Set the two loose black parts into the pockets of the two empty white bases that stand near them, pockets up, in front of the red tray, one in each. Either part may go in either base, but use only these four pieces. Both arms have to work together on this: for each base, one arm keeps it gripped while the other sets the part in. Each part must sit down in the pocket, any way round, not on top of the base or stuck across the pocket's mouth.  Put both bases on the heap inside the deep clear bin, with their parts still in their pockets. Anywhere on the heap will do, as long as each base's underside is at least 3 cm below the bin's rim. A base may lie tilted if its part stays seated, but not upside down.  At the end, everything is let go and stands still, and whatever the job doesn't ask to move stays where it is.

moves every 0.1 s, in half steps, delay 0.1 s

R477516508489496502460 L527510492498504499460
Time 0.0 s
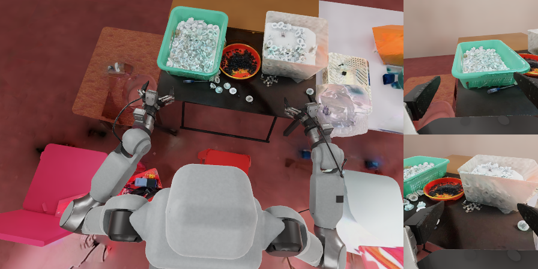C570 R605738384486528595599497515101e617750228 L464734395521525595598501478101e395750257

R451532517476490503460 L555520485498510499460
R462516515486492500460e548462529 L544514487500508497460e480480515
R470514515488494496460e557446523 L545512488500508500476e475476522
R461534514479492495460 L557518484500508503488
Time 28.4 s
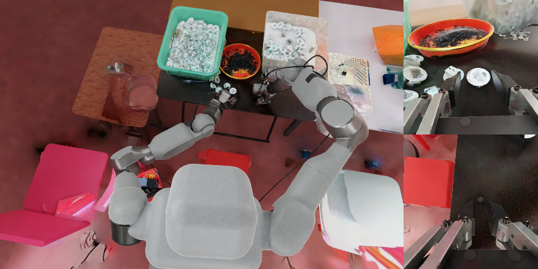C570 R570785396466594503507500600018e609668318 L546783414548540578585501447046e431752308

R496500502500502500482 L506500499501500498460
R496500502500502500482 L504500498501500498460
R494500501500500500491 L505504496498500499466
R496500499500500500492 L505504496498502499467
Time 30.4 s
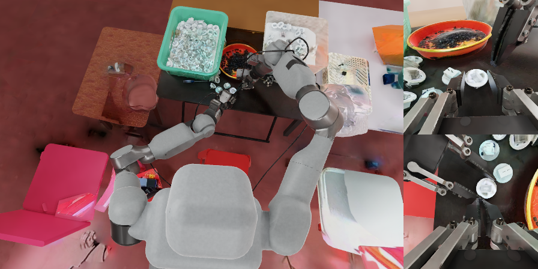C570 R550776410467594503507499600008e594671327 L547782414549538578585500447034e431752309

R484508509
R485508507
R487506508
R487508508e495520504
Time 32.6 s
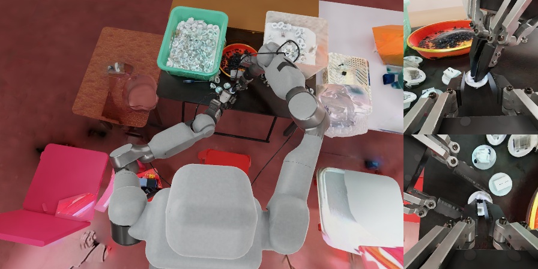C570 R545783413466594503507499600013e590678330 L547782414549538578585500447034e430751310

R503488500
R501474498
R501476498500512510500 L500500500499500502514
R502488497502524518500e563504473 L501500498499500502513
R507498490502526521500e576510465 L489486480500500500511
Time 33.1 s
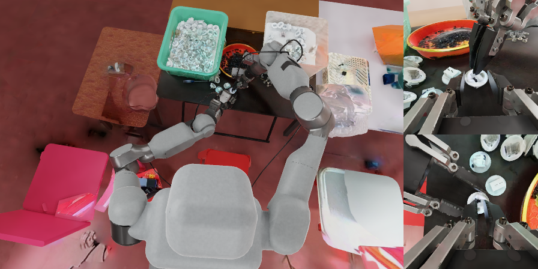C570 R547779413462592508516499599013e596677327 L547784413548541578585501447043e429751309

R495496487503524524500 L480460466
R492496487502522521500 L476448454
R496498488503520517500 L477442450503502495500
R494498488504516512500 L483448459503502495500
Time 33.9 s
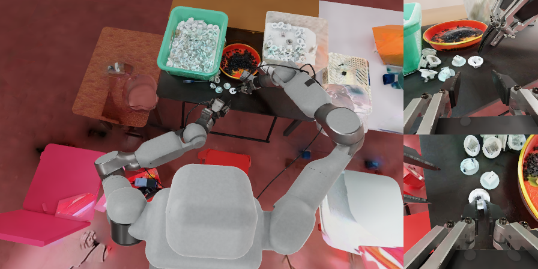C570 R548778411448582525542499591013e615679316 L536775397548541578585501447046e416750302

R495500494503506507500 L496466485
R496500495501504506500 L495470489
R495500497 L497472491
R496498499500502503500 L498474496
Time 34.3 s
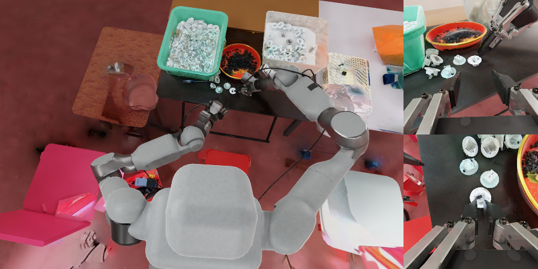C570 R547778411447580527545499589013e619681312 L535773394548541578585501447046e414749301

R498498499505514511500e531520473 L502478501e494490508
R502498497510524517500 L502480504e496490512
R501504484509526519533 L507478505
R493502483509524519533 L507480505
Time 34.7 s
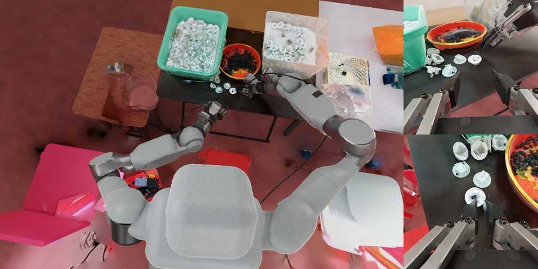C570 R550778412445573541558498581023e625684306 L534773394548541577585501447046e413748301

R490500486512524518523 L505480503
R495502487512524518506 L505478503
R492502487506512512500 L507478505
R492502490 L507480505
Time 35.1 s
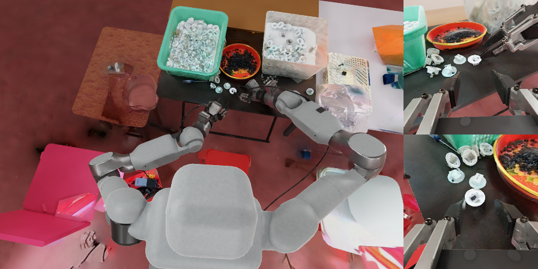C570 R549779410445564554570500571045e631688299 L534773394548541577585501447046e413748301

R494496501 L504480505
R497496500 L504480505
L507480505
L507480505
L504480505
L504480505
L507480505
L507480505
L507480505
L507480505
L507480505
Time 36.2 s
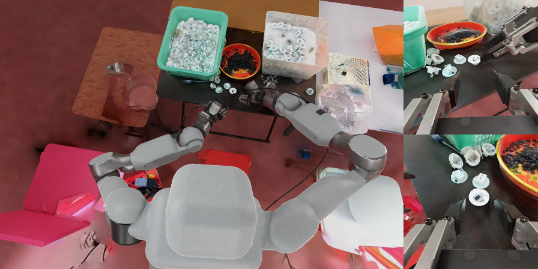C570 R549778409445563555570500571045e631689298 L534772394548541578585501447046e413748301

L502484504
L503488502
L502492501
L502494501
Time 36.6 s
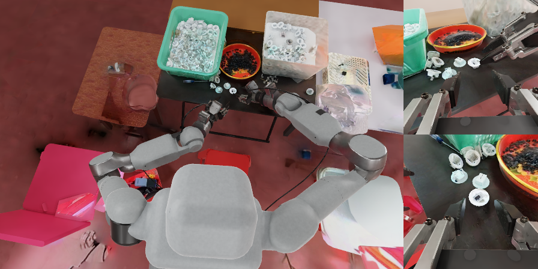C570 R549778410445563555570500571045e631689298 L535771394549540578585500447046e413748301

L502494501
L502494501
L502494501
L502494501
L500496500
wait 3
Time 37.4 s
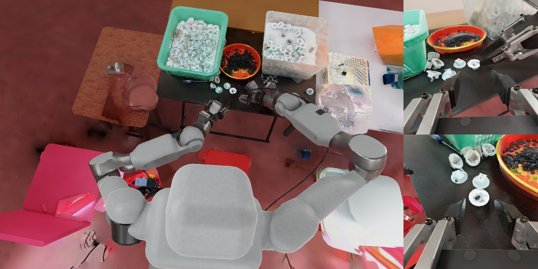C570 R549778410445563555570500571045e631689299 L535770394549539578585500447046e413748301

hold
R490512510
R482524519
R480526518
R487522515
R492514511
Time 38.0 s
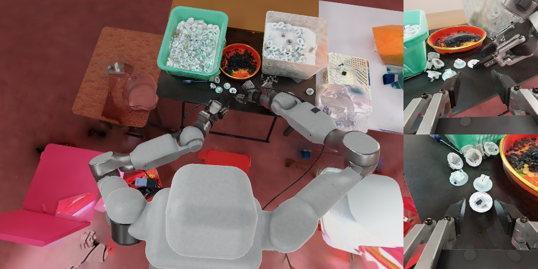C570 R545782413445563555570500571045e628691302 L535770394549539578585500447046e413748301

R494510508
R498504506500500500460
R499502502500500500460
R499502502500500500467
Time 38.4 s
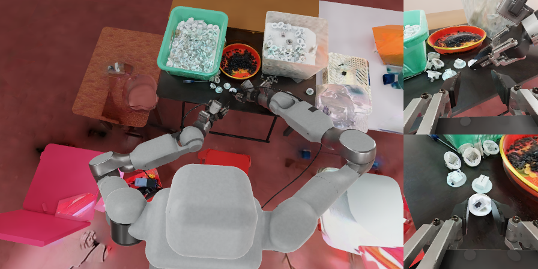C570 R544783414445563555570500571033e627692303 L535770394549539578585500447046e413748301

R500502500500500500467
R500502500500500500467
R504474505500504500490
R509444509500508500490
R523416516500516500490
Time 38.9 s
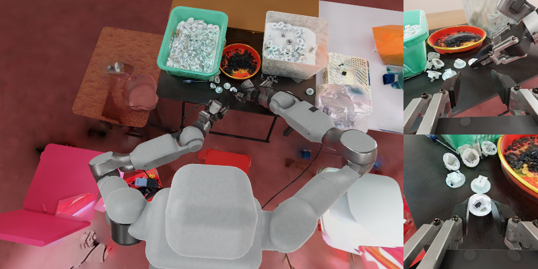C570 R546778415447563556573500569033e629690301 L535770394549539578585500447046e413748301

R535410517500520500490
R555420516502526501490e531494456
R571432518503532500490e530504453
R580444514500534500490
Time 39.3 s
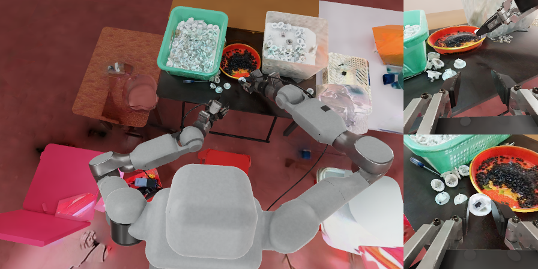C570 R559762419460563567585499552033e634686294 L535770394549539578585500447046e413748301

R577446512499532502490
R581442517502532501490
R583444517501532498490
R571452518500528500490
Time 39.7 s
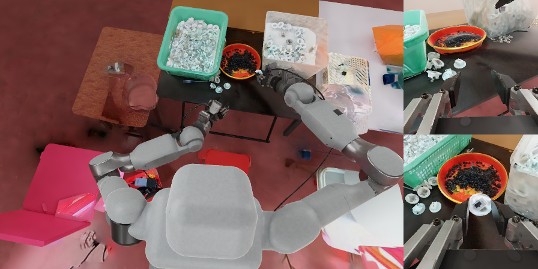C570 R576752422478563574596500529033e637685288 L535770394549539578585500447046e413748301

R558458521502526501490
R547470520500522500490
R545474529500522500490
R548472543501526498490
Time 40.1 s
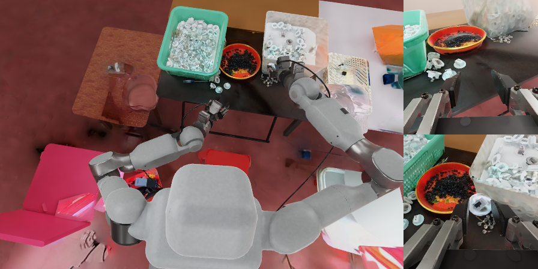C570 R588745427491563577599500511033e637684288 L535770394549539578585500447046e413748301

R535478537501520498490
R526484547500520500490
R527492563500524500490
R520492563501522498490
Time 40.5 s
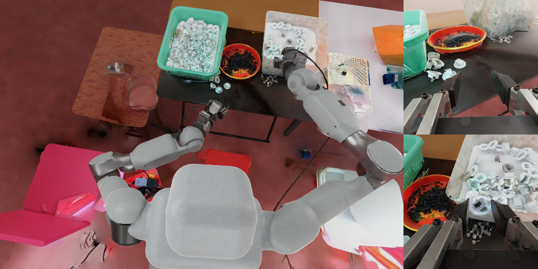C570 R594741437504563578600500495033e633683295 L535770394549539578585500447046e413748301

R523504562500518500490
R522510566500516500490
R524512568500518500490
R524518568500512500490
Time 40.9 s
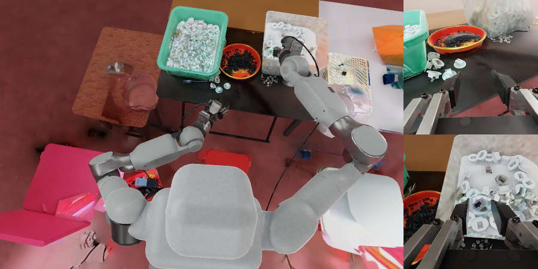C570 R597743450514563577598500482033e624684307 L535770394549539578585500447046e413748301

R524526568500508500490
R530532562498508499490
R525538559
R524536553
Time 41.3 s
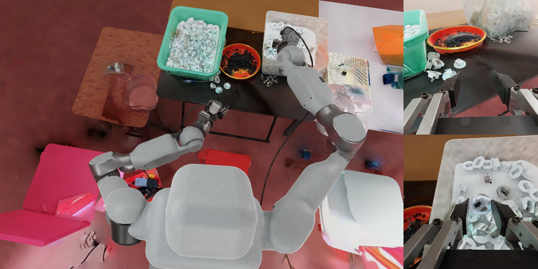C570 R599748463515563576598501479033e614687317 L535770394549539578585500447046e413748301

R525534542
R522528535
R516516519
R511518508
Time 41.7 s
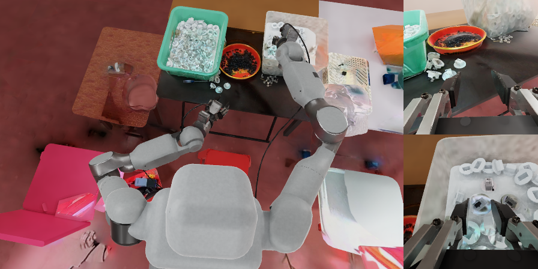C570 R602753470516563576598501478033e606690322 L535770394549539578585500447046e413748301

R507522507
R501526506
R501520506
R504516505
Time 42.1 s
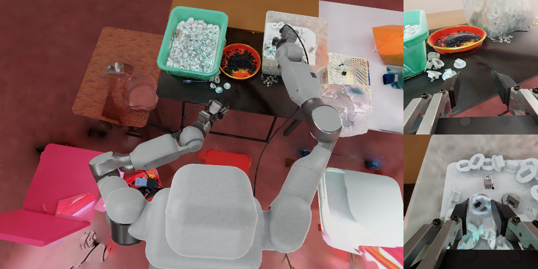C570 R603756471517563576598501478033e604692324 L535770394549539578585500447046e413748301

R501516506
R502516504
R502516504
R502510504
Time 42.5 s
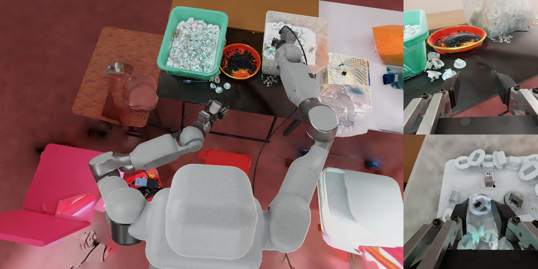C570 R603759472517563576598501478033e602694324 L535770394549539578585500447046e413748301

R502506501
hold
hold
R500502500501500498514
R500502500501500498513
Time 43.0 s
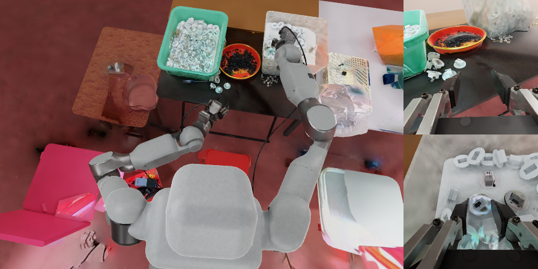C570 R604760473517563576598500478034e601694325 L535770394549539578585500447046e413748301

R498504499498500499511
hold
hold
hold
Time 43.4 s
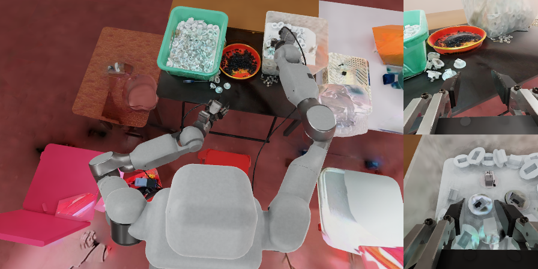C570 R603760473517563576598500478045e603693324 L535770394549539578585500447046e413748301

hold
R498476489
R495454479
R492434465500498503500
R487434452498496503500
R492452441496494502500
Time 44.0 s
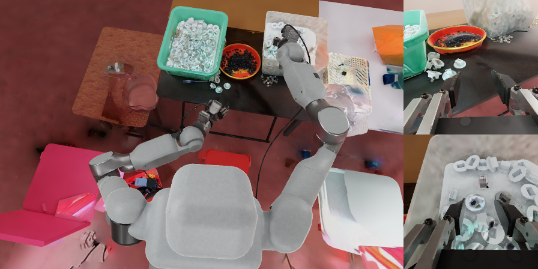C570 R605750465518564574597499477045e610689319 L535770394549539578585500447046e413748301

R491468435493492503500
R495482441493494503500
R498480443493494503500
R496482439493494503500
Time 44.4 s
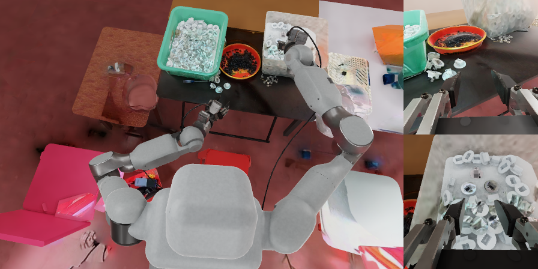C570 R605746453514569571598499481045e621684310 L535770394549539578585500447046e413748301

R502482445496496502500
R495488469
R494492474497496500500e511476484
R498492472494496501500e513470482
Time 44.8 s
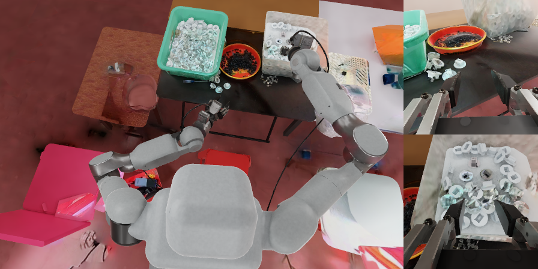C570 R605744444512571570599500483045e627681304 L535770394549539578585500447046e413748301

R507488473
R502492477
R499496480497498500500
R499496484e505478489
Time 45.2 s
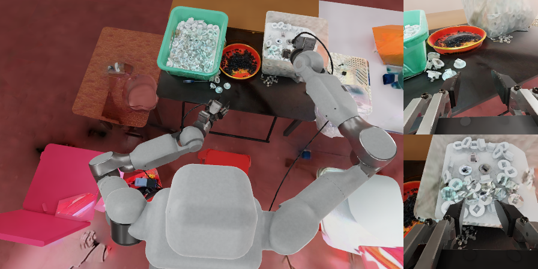C570 R606742439511572568599499484045e629678300 L535770394549539578585500447046e413748301

R500494486e504474491
R503494485500498500500
R501496484497498500500
R501496488
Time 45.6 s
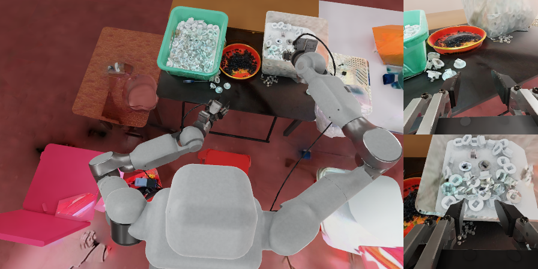C570 R607741437511573567599499485045e630675299 L535770394549539578585500447046e413748301

R498498496
Re498488499
Re498488499
hold
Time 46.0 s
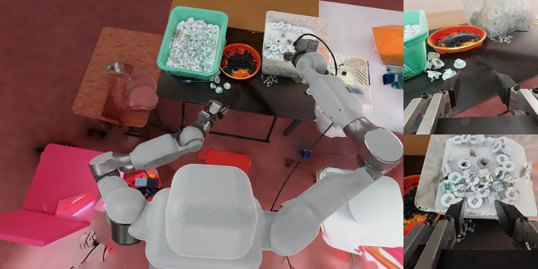C570 R607741436511573567599499485045e630674298 L535770394549539578585500447046e413748301

R494498501
R494498501
hold
hold
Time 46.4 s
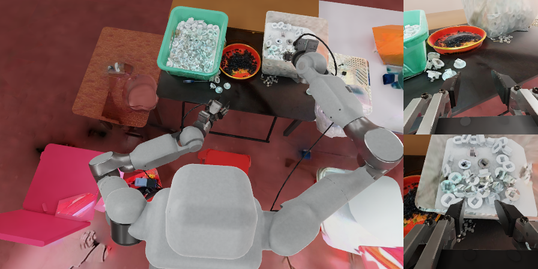C570 R607741436511573567599499485045e630673298 L535770394549539578585500447046e413748301

hold
hold
hold
hold
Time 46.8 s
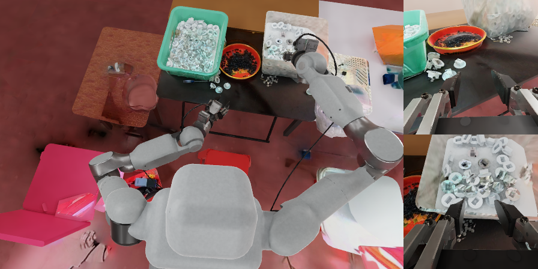C570 R607741436511573567599499485045e630673298 L535770394549539578585500447046e413748301

hold
hold
hold
hold
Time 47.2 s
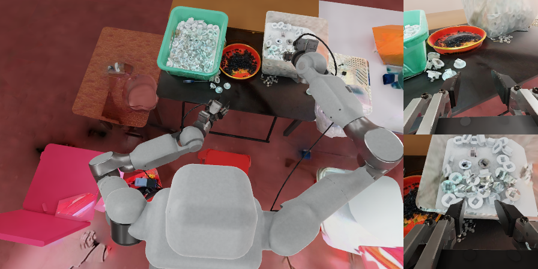C570 R607741436511573567599499485045e630673298 L535770394549539578585500447046e413748301

hold
hold
hold
hold
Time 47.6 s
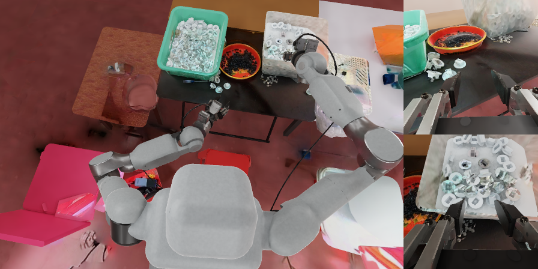C570 R607741436511573567599499485045e630673298 L535770394549539578585500447046e413748301

done
